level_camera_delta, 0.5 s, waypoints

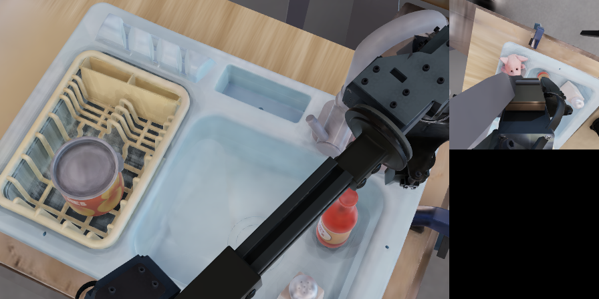R 153 579 261, 0 100 7, -6 7 -100, 50. Camera 708, 0 92 40, 100 0 0

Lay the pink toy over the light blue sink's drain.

R504505527499508500501
